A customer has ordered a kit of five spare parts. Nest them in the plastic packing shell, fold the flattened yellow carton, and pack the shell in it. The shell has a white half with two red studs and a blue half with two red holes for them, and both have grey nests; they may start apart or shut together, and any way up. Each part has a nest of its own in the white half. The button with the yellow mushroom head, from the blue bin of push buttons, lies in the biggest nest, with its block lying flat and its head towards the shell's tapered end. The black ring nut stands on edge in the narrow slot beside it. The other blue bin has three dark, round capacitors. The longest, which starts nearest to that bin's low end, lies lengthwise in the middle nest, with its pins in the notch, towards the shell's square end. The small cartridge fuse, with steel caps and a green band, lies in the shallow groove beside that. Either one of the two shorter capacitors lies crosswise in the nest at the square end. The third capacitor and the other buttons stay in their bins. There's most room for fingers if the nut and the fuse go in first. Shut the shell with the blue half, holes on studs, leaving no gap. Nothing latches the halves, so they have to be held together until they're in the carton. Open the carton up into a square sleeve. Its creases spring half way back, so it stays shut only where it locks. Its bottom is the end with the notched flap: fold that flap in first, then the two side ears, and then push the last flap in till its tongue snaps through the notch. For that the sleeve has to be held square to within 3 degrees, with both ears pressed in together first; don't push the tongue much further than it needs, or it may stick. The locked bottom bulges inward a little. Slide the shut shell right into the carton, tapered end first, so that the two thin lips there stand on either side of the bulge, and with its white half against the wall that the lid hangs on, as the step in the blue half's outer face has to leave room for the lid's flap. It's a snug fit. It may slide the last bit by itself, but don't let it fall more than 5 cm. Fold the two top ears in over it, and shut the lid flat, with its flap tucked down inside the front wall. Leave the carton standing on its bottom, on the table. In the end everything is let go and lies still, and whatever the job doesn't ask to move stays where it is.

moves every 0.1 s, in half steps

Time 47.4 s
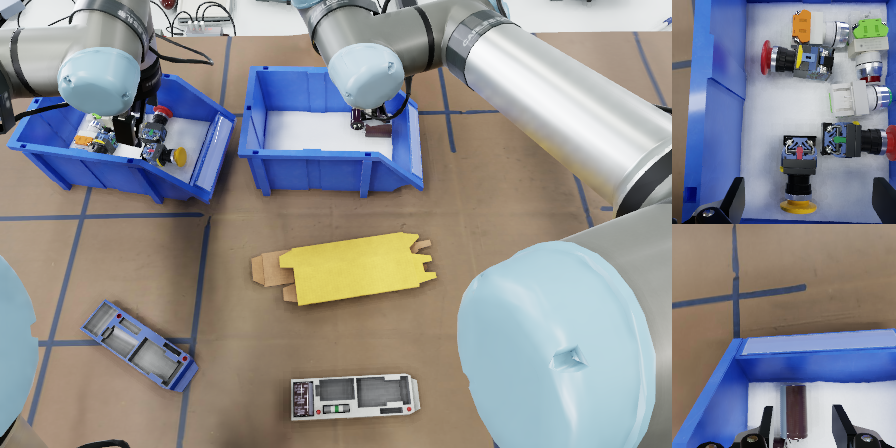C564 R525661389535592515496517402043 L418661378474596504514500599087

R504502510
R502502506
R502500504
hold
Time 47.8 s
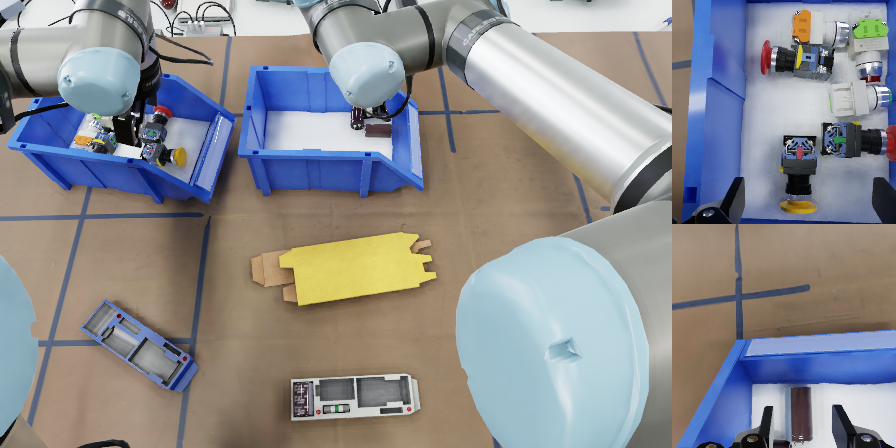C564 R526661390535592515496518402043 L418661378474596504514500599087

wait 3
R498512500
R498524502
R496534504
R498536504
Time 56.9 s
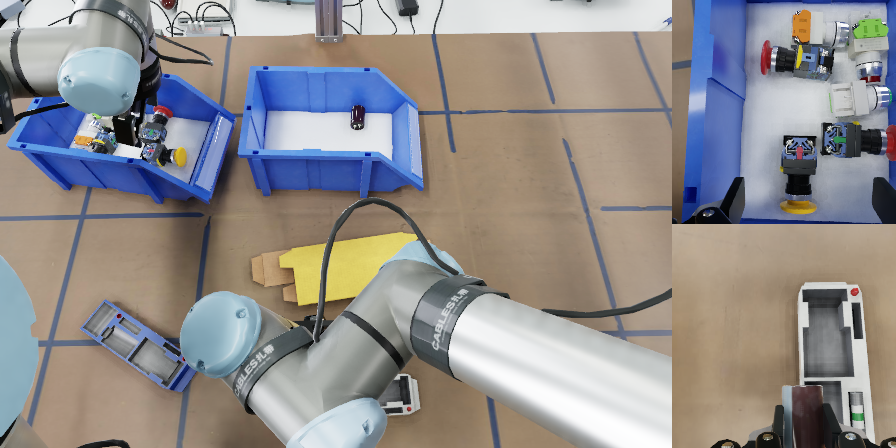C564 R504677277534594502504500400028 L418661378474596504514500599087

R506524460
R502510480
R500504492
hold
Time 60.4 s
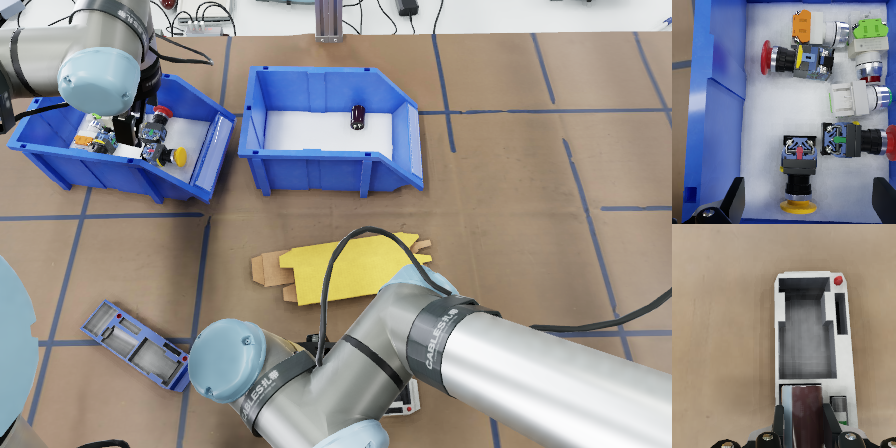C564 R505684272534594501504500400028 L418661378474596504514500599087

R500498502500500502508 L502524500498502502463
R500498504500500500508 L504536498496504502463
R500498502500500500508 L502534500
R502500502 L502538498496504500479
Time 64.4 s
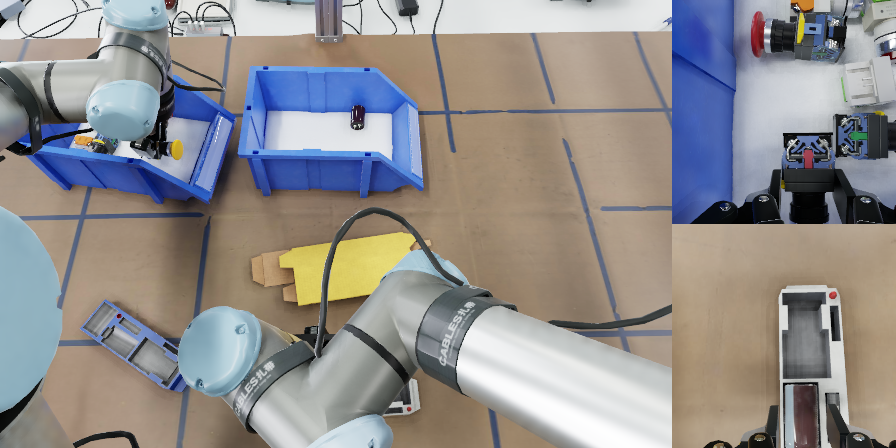C564 R505676273534594501504499400036 L419674378473596502518503598039

L500482502
L500484502
L500484502
L500486502
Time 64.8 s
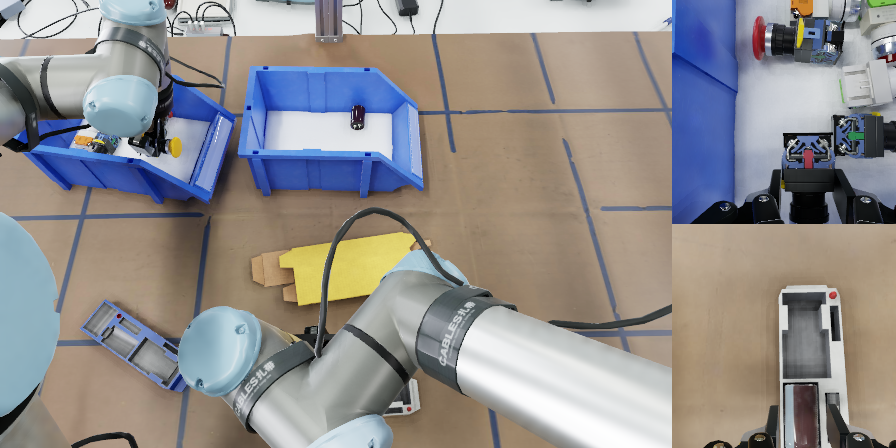C564 R504676273534594501504499400036 L419673378473596502518503598039

L500488502
L500488502
L500490502
L500490502
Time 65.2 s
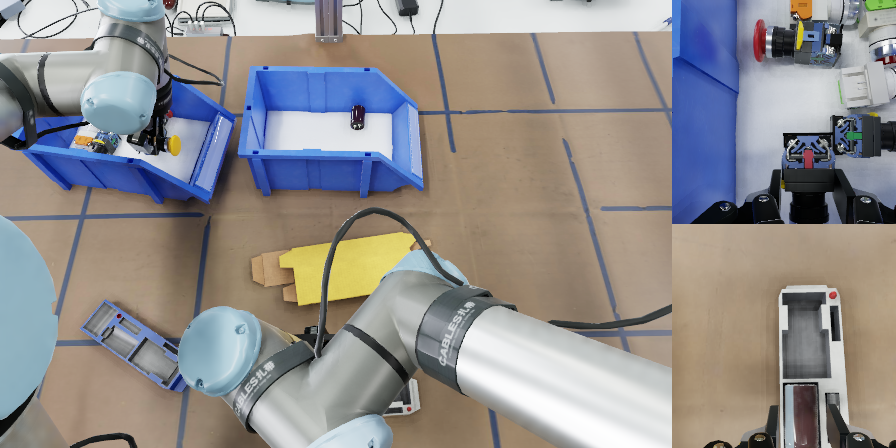C564 R505676273534594501504499400036 L419671378473596502518503598039

L500490502
L500490502
L500490502
L500490502
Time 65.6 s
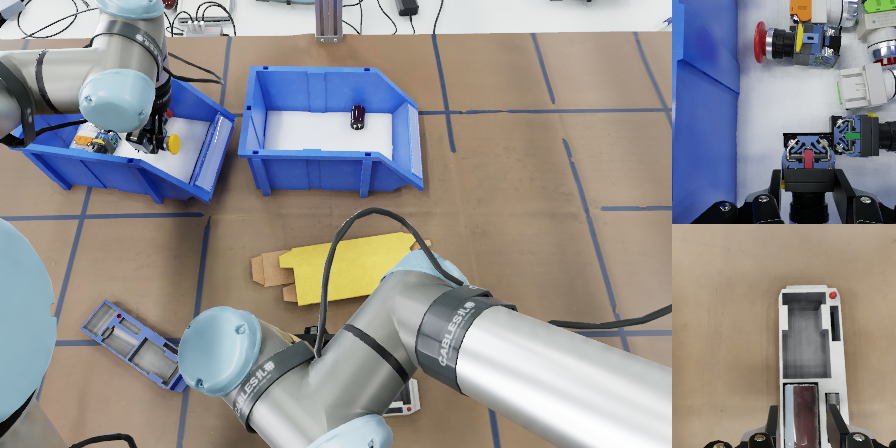C564 R505676273534594501504499400036 L419670378473596502518503598039

L500490502
L500490502
L500492502
L500494502
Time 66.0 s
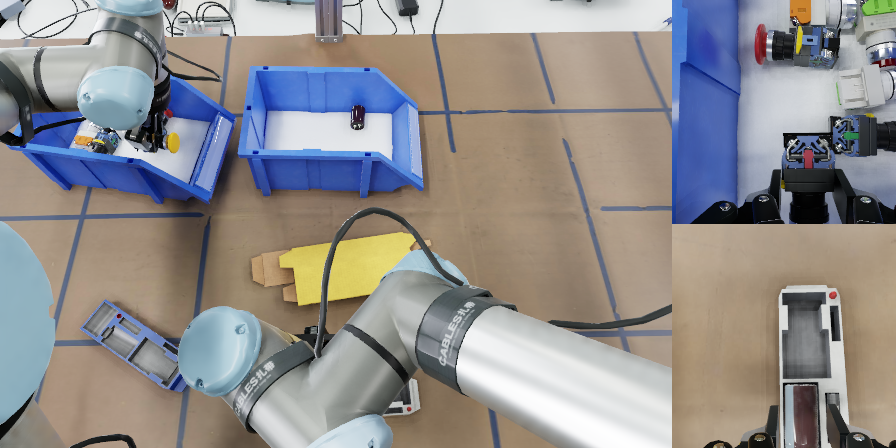C564 R505676273534594501504499400036 L419669378473596502518503598039

L500494502
L500496502
hold
hold
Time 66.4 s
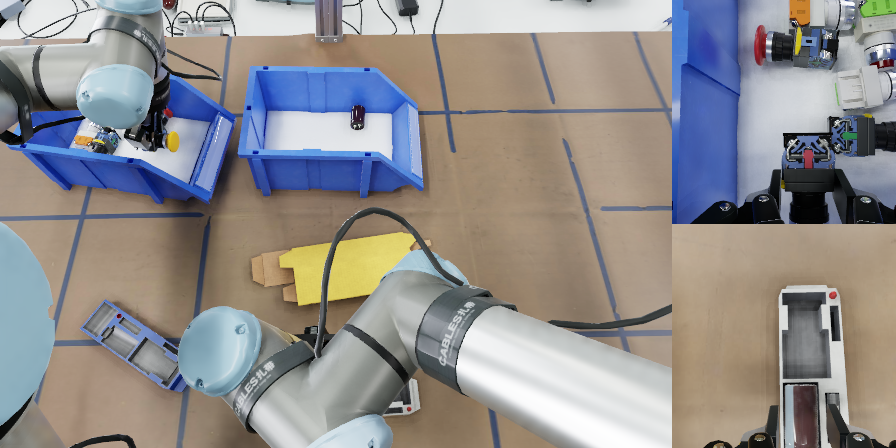C564 R505676273534594501504499400036 L419669378473596502518503598039

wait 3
R504498506500502502500
R514490524500508504500
R532478554500518506500
R552464590500530510500
R578450624502544514500
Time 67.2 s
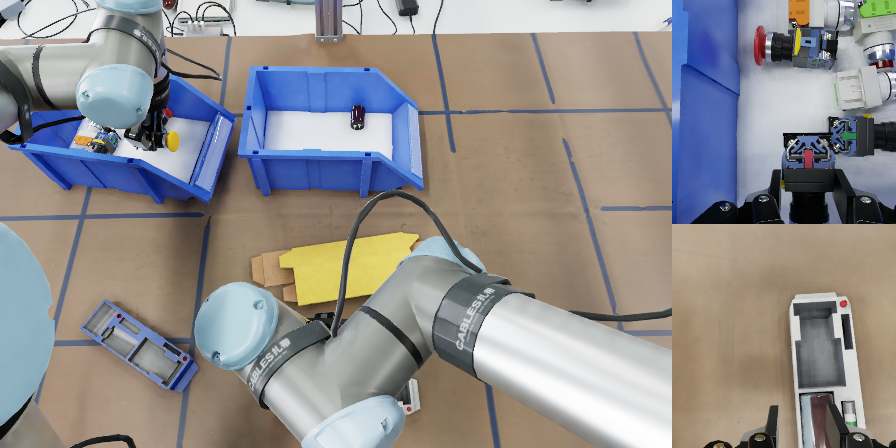C564 R507675277532595499499499400036 L419669378473596502518503598039

R608436652502554516500
R636422672504564520500
R668412682506572522500
R638430642506556518500
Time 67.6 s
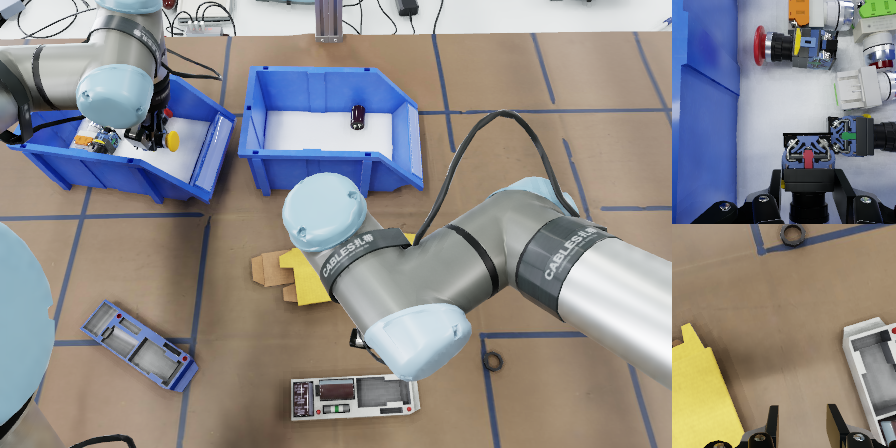C564 R523666298523597493473499404036 L419669378473596502518503598039

R660424640508560518500
R682420634510564520500
R712410633512570520500
R674426602510556516500
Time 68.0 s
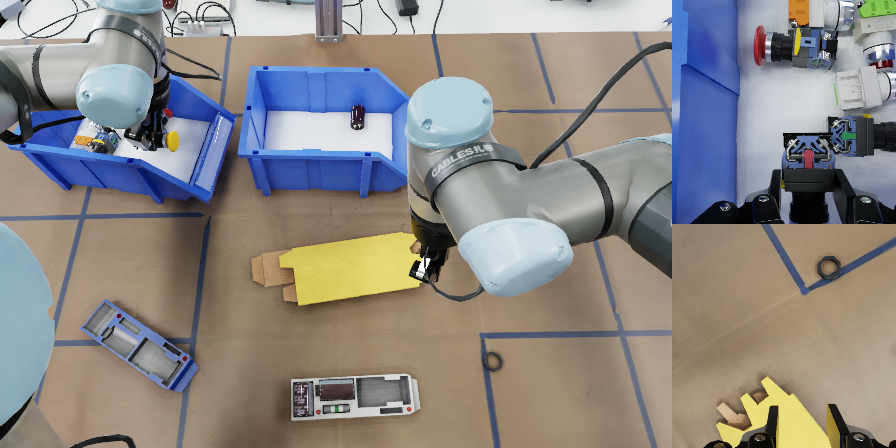C564 R544657314514599491449499414036 L419669378473596502518503598039

R688424592512558516500
R694422578514558514500
R708418567514560514500
R708418555516560512500
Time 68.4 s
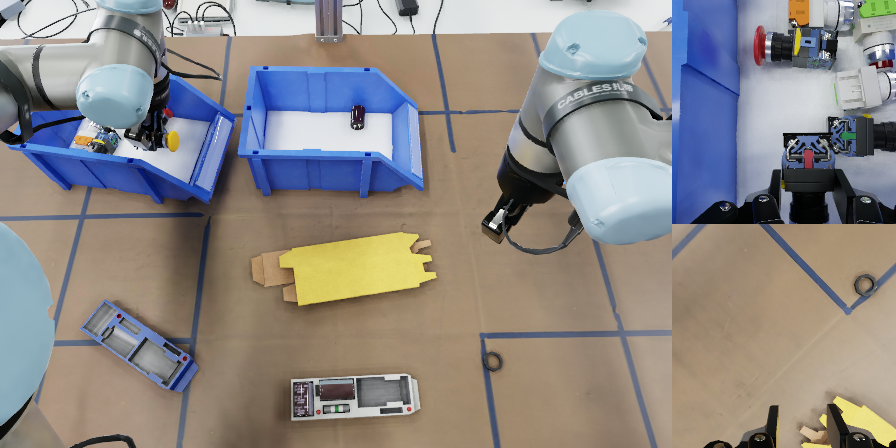C564 R567648324505600494429499429036 L419669378473596502518503598039

R694426540514556512500
R664436526514546508500
R622452514510534506500
R578468508508522504500
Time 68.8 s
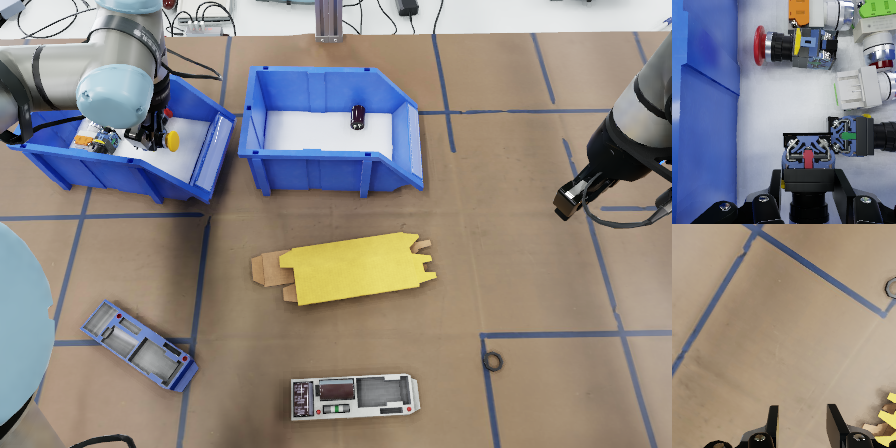C564 R587641328501600498417500445036 L419669378473596502518503598039

R544480504504512502500
R522488502502506502500
R510492502
R506494502
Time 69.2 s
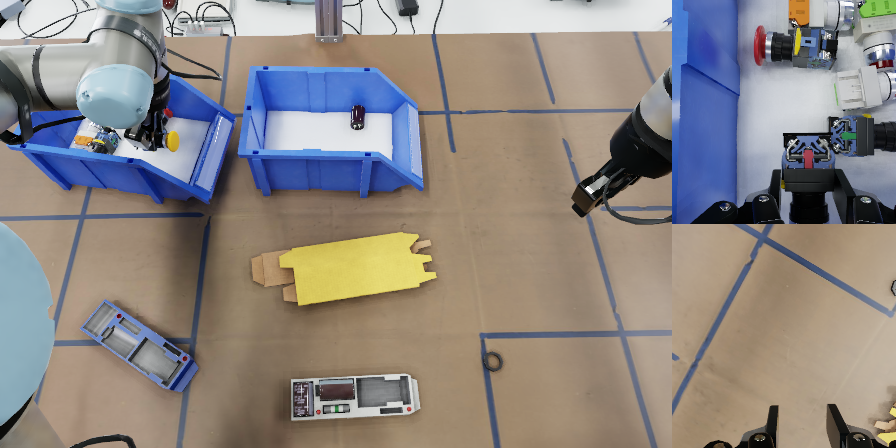C564 R591639328500600499415499448036 L419669378473596502518503598039

R502496502
R502496502
hold
hold
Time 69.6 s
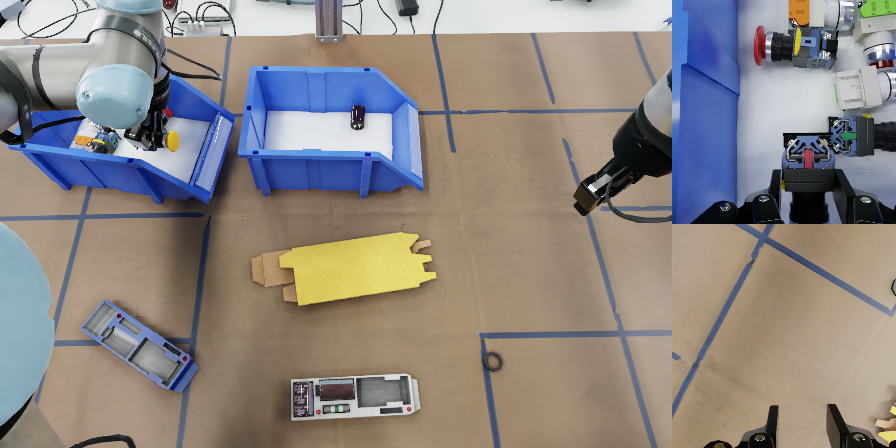C564 R592638328500600499414499448036 L419669378473596502518503598039

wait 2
L520494488
L568476458500496500490
L636452410500494502490
L698424351500490502490
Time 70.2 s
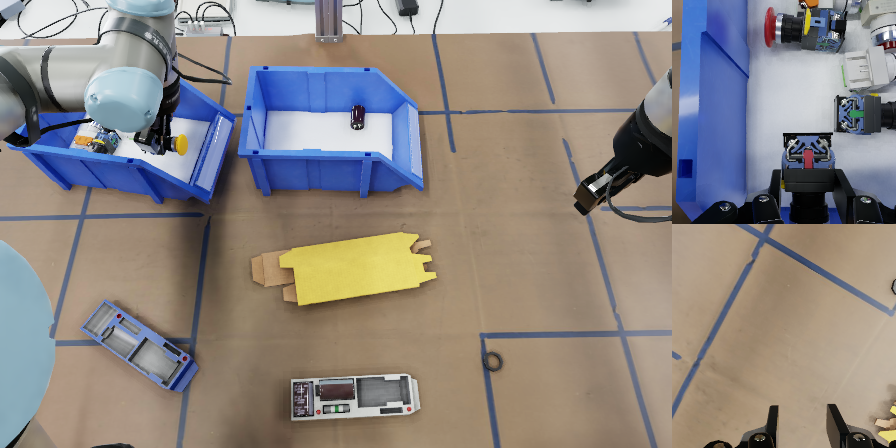C564 R592638328500600500414499448036 L426667374473596501517503599039

L672434368500490502490
L694422326502488504490
L640442366502492504490
L656436328502490504490
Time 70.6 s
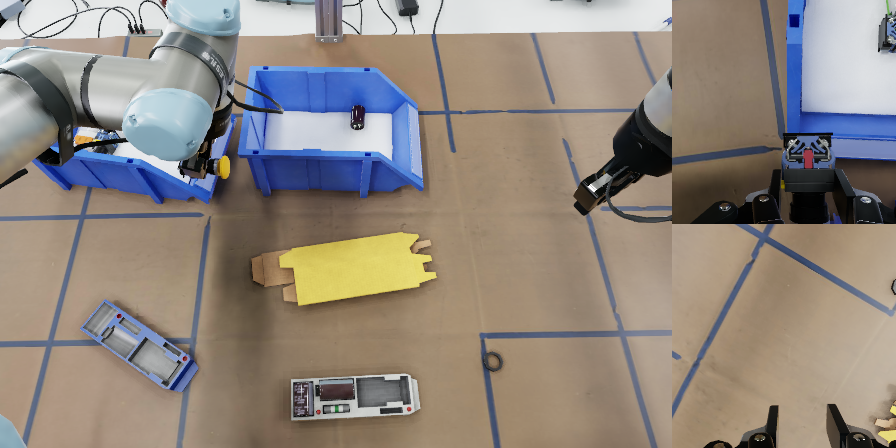C564 R592638328500600500414499448036 L448658355472596500512503599039

L653434302502490506490
L622446336502492504490
L608450334502492504490
L578462366502494504490
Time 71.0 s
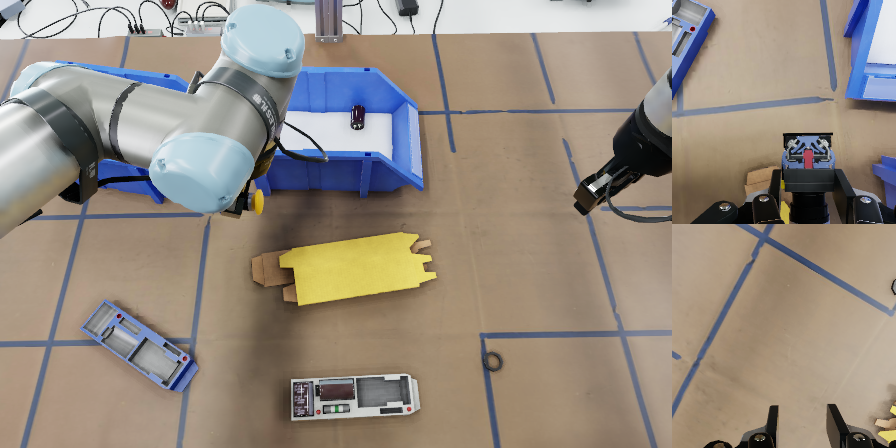C564 R592638328500600500414499448036 L464652335470595500509503600039

L554472406502496504490
L532482440
L516490468
L508494484
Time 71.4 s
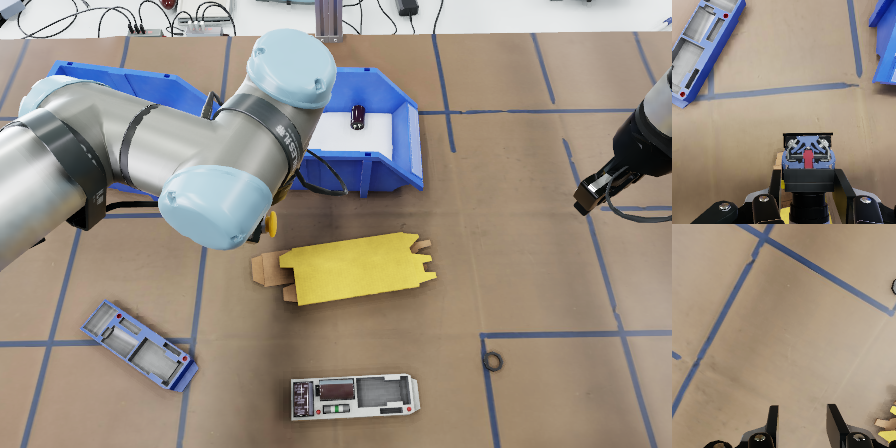C564 R592638328500600500414499448036 L469649326469595500507502600039

L504496492
L502496496
L500498500
hold
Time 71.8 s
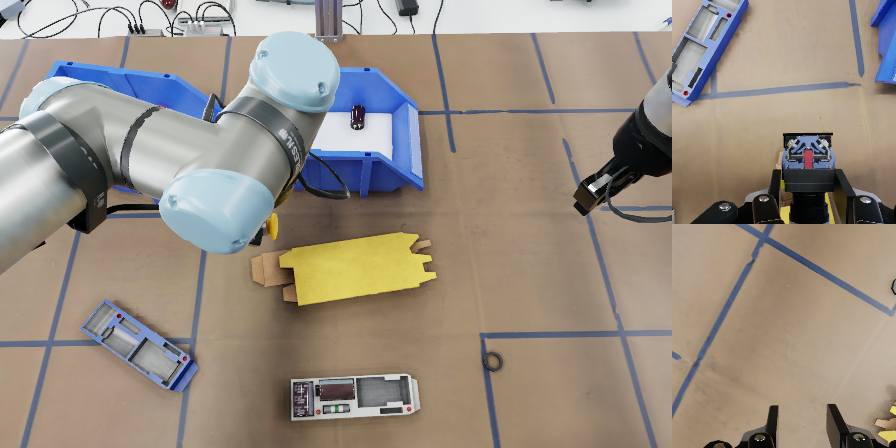C564 R592638328500600499414499448036 L470649325468595500507502600039

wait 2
L514508494
L554526472500496498490
L610554436500494498490
L668586388500490500490
L712612337500488500490
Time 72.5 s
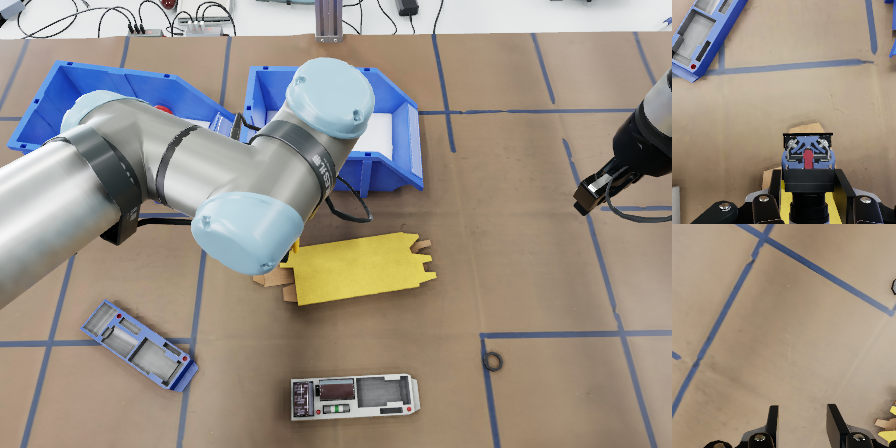C564 R592638328500600499414499448036 L481654318469595500505502600039

L676594358500490502490
L684604324500490502490
L630578366500492502490
L638588334502492504490
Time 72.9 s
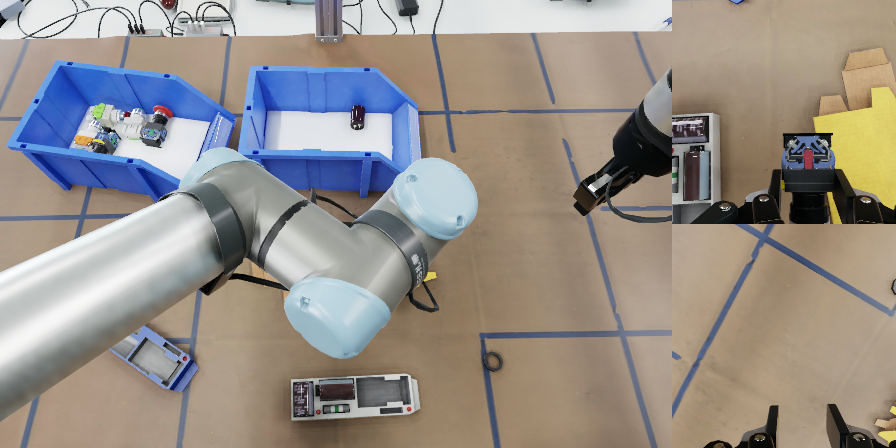C564 R592638328500600499414499448036 L502665300468595499501501600039

L632594316502490506490
L624594306502490506490
L598580332502492506490
L566556380502494504490
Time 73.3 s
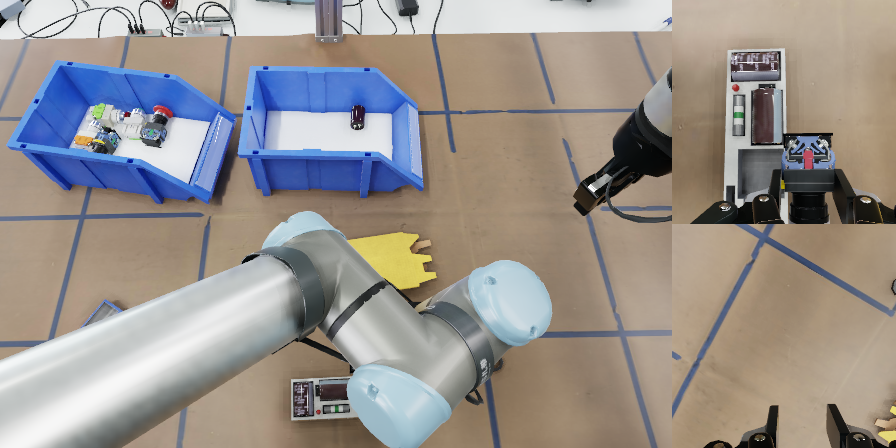C564 R592638328500600499414499448036 L517676279466594499497500600039

L538536426
L520520460
L510512480
L504506490
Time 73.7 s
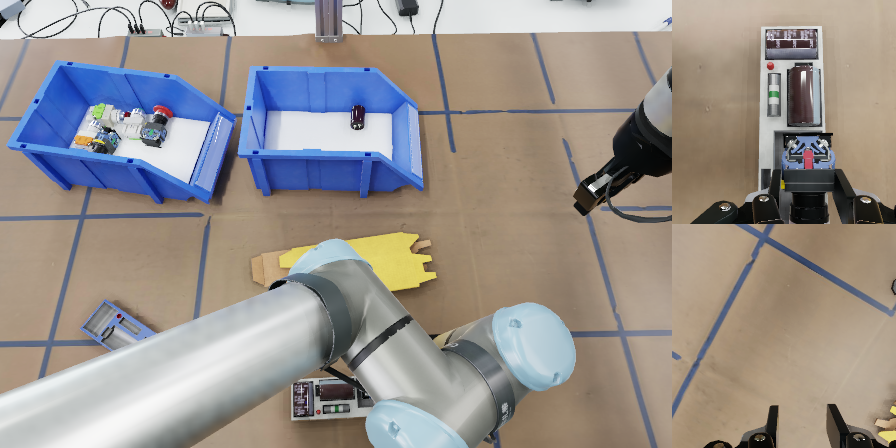C564 R592638328500600499414499448036 L520679272465594499496500600039

L502504494
L500504496
hold
hold
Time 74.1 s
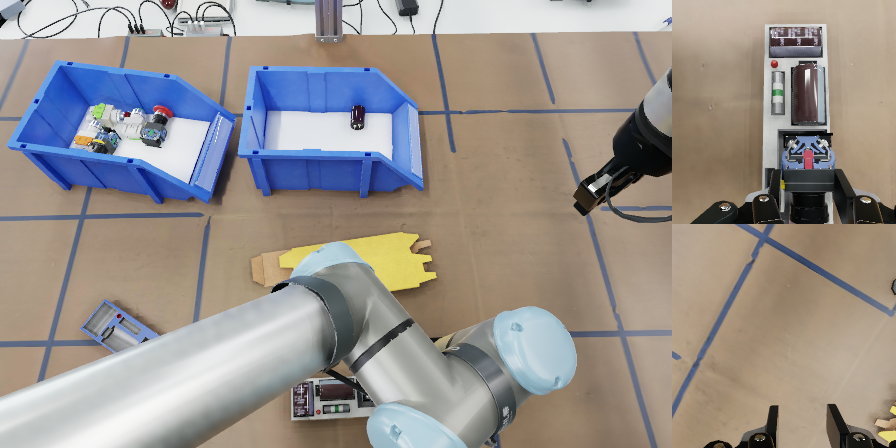C564 R592638328500600499414499448036 L521679271465594499496500600039

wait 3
L496500498
L492502496498502502490
L492500496
L494500496
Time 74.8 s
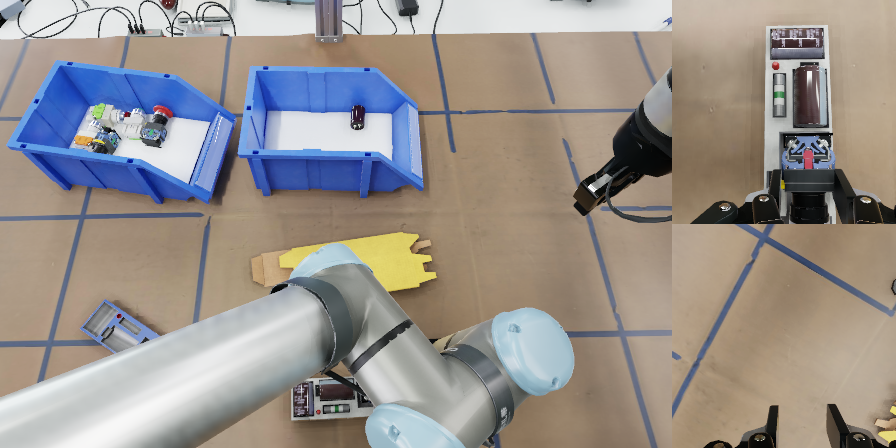C564 R592638328500600499414499448036 L520680271465594498496500600039

L496498498
L498502500
L500506500
L500510500
L500512500
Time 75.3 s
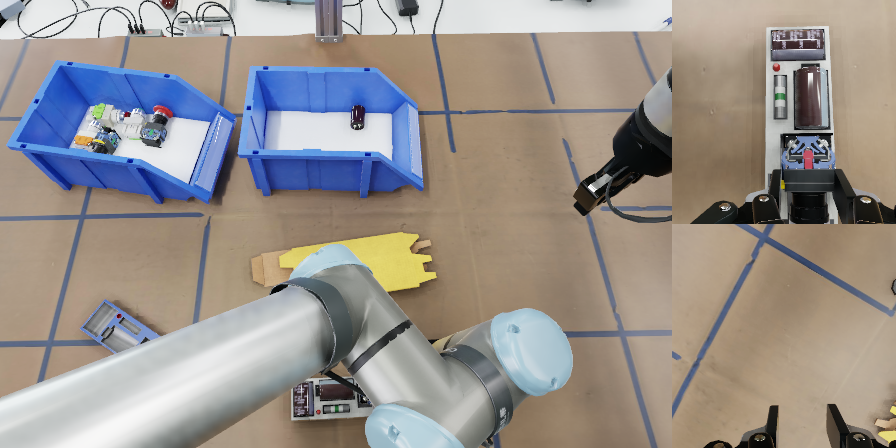C564 R592638328500600499414499448036 L520680271465593498496501600039

L500514500
L500512500
L500512500
L500510500
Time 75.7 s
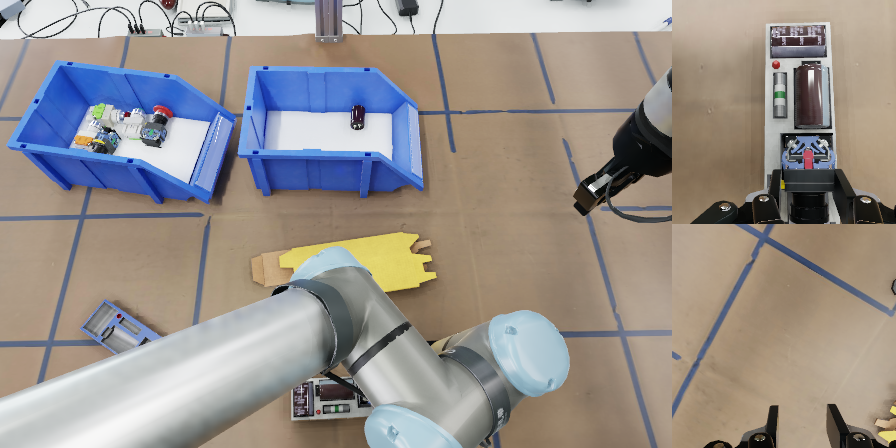C564 R592638328500600499414499448036 L520682271465593498496501600039

L500510500
L500510500
L500508500
L500508500
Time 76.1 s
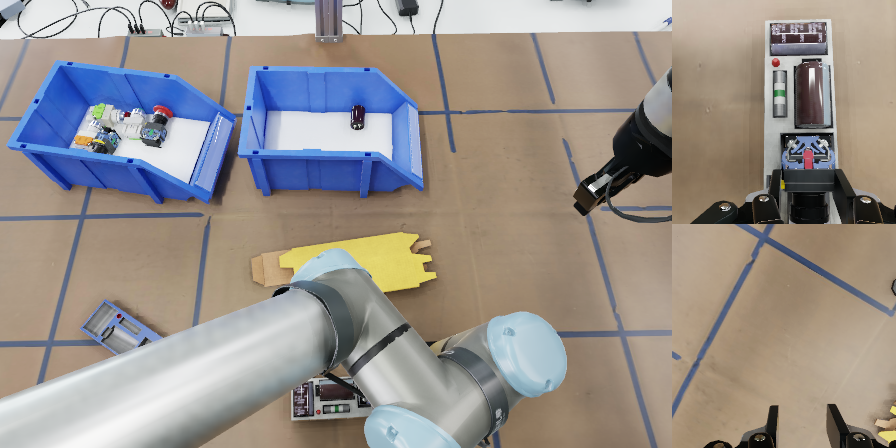C564 R592638328500600499414499448036 L520683271465593498496501600039

L500508500
L500508500
L500508500
L500508500
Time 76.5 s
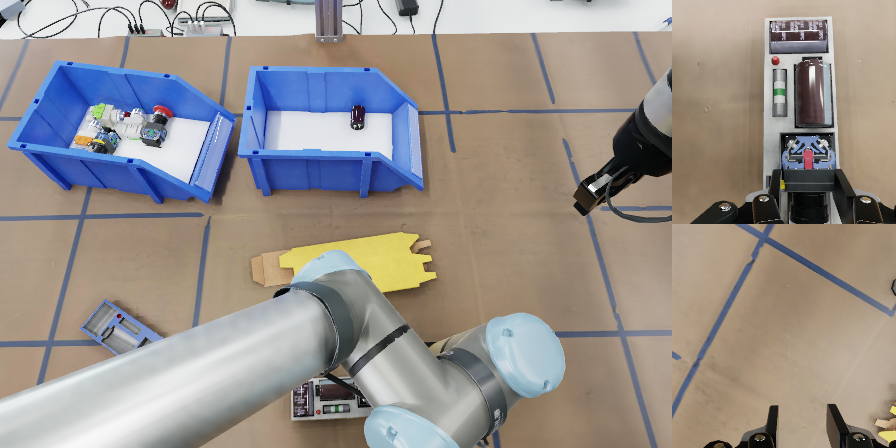C564 R592638328500600499414499448036 L520684271465593498496501600039

L500508500
L500508500
L500506500
L500504500
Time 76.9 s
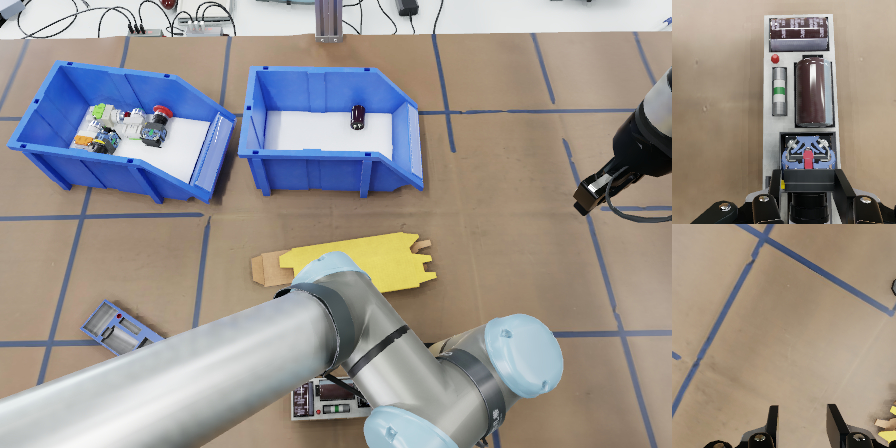C564 R592638328500600499414499448036 L520685271465593498496501600039

hold
hold
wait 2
L500500500502500500514
L500500500502500500507
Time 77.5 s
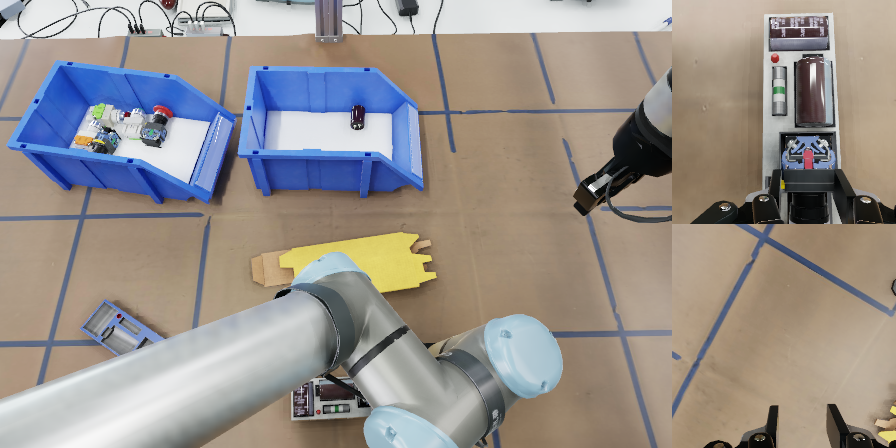C564 R592638328500600499414499448036 L520685271465593498496501600039

L500500500500500500507
L500500500500500500507
hold
hold
